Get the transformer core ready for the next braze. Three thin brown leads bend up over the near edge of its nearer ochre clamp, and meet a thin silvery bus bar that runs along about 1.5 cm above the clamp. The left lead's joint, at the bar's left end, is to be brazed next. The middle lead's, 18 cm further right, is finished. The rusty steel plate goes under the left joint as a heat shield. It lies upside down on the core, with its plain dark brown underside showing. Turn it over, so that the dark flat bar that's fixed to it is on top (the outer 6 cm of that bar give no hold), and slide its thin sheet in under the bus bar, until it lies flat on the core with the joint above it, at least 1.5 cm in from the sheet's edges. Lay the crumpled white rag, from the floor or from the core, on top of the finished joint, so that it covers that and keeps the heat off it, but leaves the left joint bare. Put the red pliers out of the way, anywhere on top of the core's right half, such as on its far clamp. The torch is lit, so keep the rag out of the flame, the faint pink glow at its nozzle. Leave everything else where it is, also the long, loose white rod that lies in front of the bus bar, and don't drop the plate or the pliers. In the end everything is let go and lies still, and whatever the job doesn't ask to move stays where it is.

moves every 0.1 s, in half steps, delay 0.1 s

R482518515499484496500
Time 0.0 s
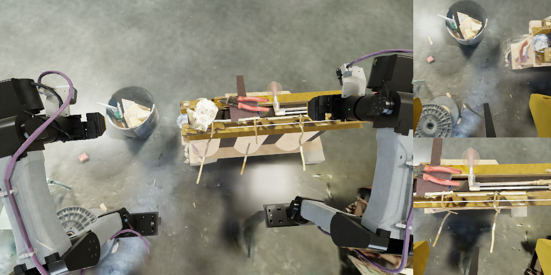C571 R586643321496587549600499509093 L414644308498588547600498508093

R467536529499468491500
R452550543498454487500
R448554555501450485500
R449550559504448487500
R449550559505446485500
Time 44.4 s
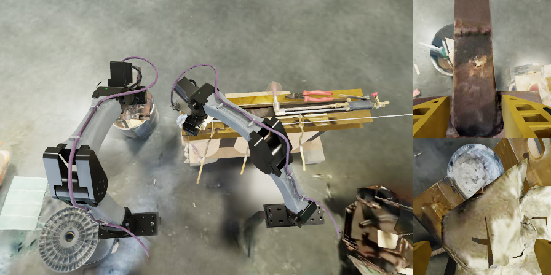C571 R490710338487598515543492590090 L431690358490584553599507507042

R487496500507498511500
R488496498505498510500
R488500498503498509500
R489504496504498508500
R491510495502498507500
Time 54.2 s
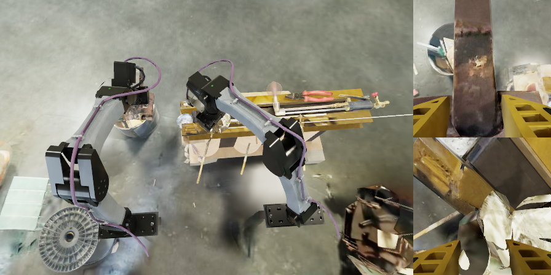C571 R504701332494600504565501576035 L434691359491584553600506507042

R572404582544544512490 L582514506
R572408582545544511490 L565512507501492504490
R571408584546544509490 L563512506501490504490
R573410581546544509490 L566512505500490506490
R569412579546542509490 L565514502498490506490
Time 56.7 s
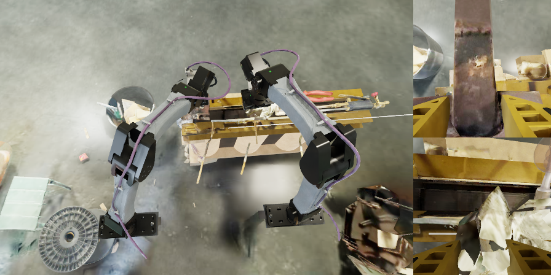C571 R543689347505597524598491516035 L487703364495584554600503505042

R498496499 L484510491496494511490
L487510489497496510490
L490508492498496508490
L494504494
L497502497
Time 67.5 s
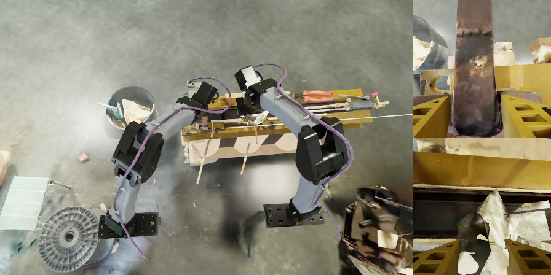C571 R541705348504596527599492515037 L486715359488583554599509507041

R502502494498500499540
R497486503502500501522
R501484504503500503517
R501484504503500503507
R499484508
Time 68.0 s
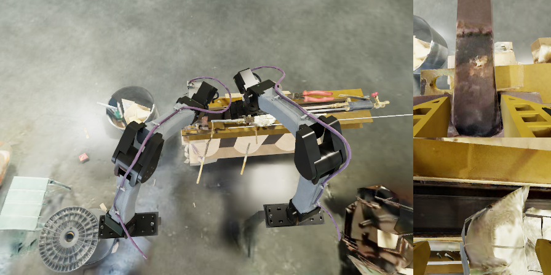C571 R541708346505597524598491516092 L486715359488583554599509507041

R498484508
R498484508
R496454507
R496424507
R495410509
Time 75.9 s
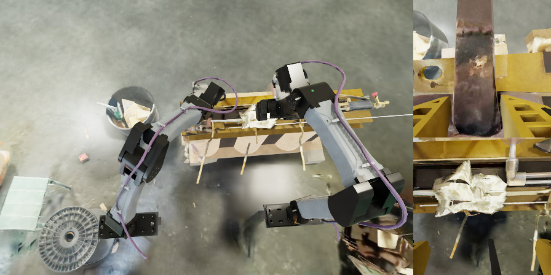C571 R559677332498595531600500508092 L490715356486585551599512507040

L493486502506496500490
L493488508
L491490514504496501490
L493492516
L493492516
L493490516
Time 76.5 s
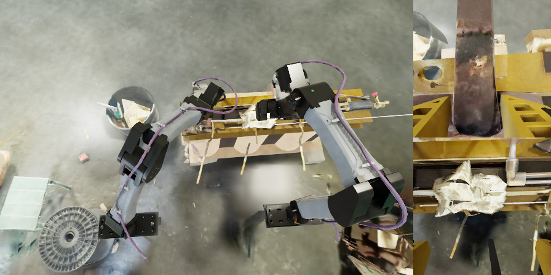C571 R559677332498595531600500508092 L490715356486585551599512507040

L493490515504496501490
L493490515504496501490
L493490515504496501490
L493492515504496501490
L496490513504496501490
L496492511506496502490
L500492506
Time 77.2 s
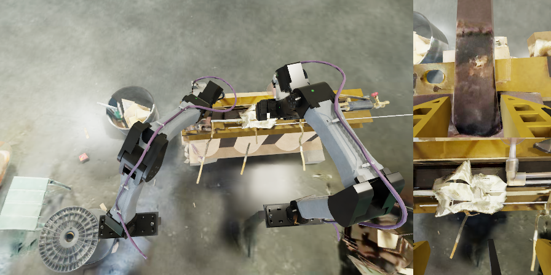C571 R559677332498595531600500508092 L489715358486585551599512507040

L501492504
L501492504
L501492504
L501492504
L501492504
L501492504
L503492503
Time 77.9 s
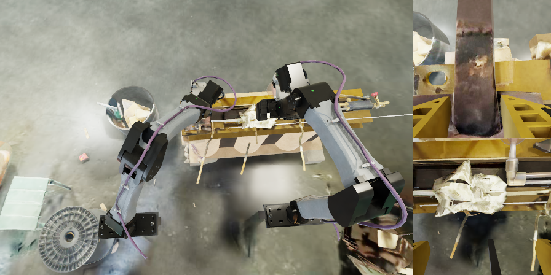C571 R559677332498595531600500508092 L489715358485585551599513508040

L504494501
L504494501
L503494503
L501494503
L501494503
L501494503
L501494503
L501494503
L501496503
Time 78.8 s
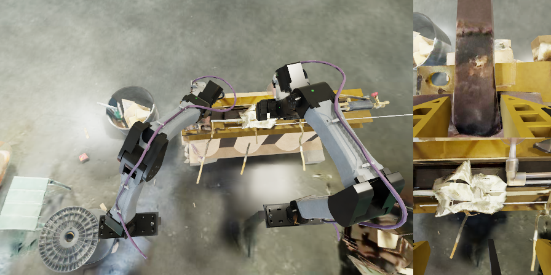C571 R559677332498595531600500508092 L488715358484584552599514509040

L503496503
L503496503
L511494504
L518492504
L534492505
L545494504
L542494499
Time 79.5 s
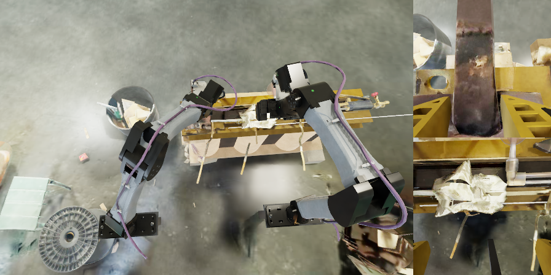C571 R559677332498595531600500508092 L489715359483584552599514510040

L540496494
L530496493
L528494499
L524494497
L520494496
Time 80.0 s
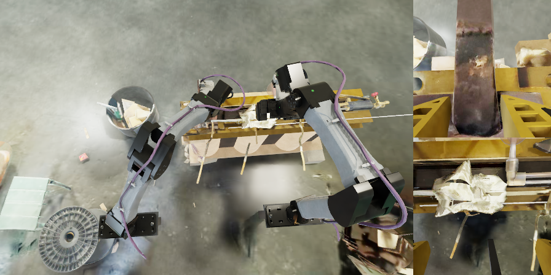C571 R559677332498595531600500508092 L496715360484583553599513509040

L521496494
L521496494
L521498494
L515500494496500501490
L510502495494500500490
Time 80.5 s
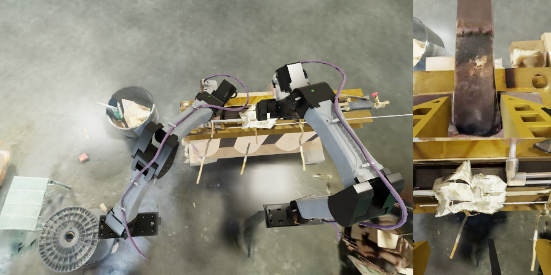C571 R559677332498595531600500508092 L499715360484583553599513509040

L506500494494500500490
L506500494
L504500493
L506500494
L506500494
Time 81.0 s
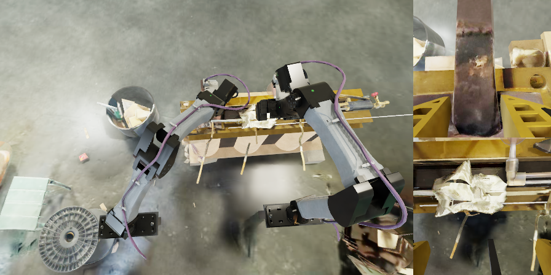C571 R559677332498595531600500508092 L499715360483584552599514509040

L506500494
L506500496
L508500496
L508500496
L508502496
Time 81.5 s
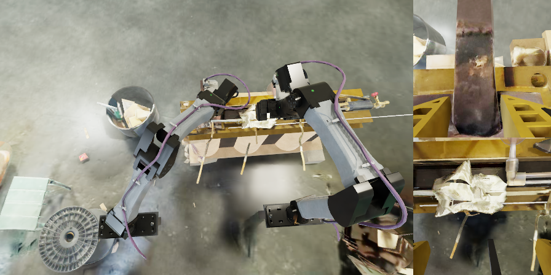C571 R559677332498595531600500508092 L499715360483584551598515510040

L505502497
hold
hold
hold
hold
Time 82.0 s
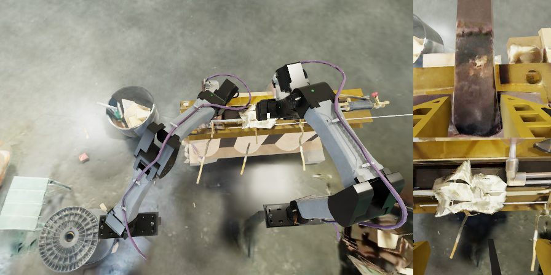C571 R559677332498595531600500508092 L500715359484585550599514509040

L497500501500500500524
L497500501500500500524
L497500501500500500521
hold
L496502499
L496504499
L498504499
L498504499
L494470492
L490436484
L486414472500500494500
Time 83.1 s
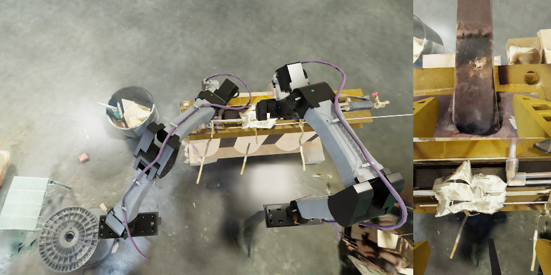C571 R559677332498595531600500508092 L500715359484585550599514509062

L483390463502500486500
L481384454506500470506
L482396446505500459506
L488418446506502449507
L492430455507502446500
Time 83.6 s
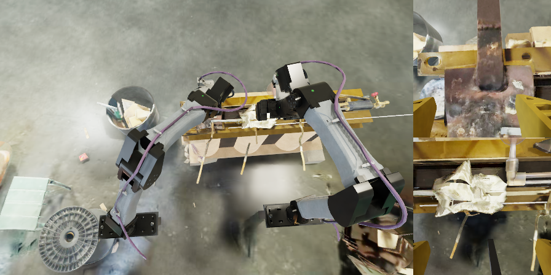C571 R559677332498595531600500508092 L497700351492586551600504508068

L494434460509500442506
L500426462512500439505
L504420461514502437507
L507418460514502437505
L506416462514504437506
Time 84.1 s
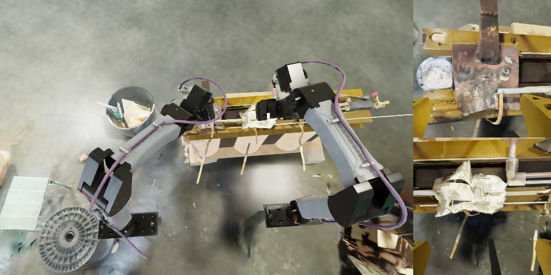C571 R559677332498595531600500508092 L491692340516584552597476509078

L506418462512504437500
L510436476512504451500
L516452490509504465500
L519466500507504477500
L515478499505504485500
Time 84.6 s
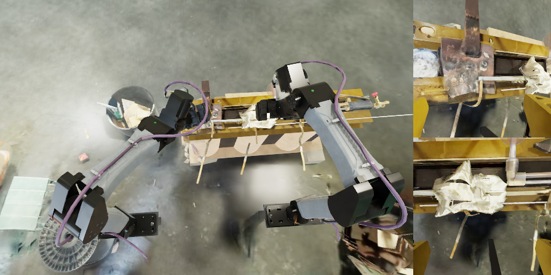C571 R559677332498595531600500508092 L490684335535575556588453509082

L509480499504504489500
L507482498506504489500
L505482497505502491500
L503484499504502493500
L501484503504500495500
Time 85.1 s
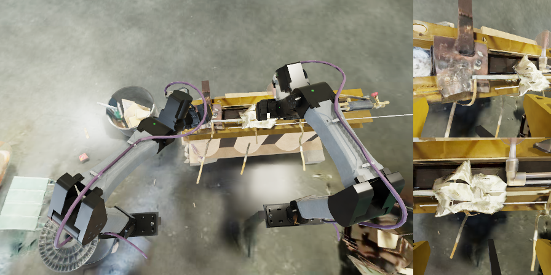C571 R559677332498595531600500508092 L491683334539573556586449507082

L501492503
hold
hold
hold
hold
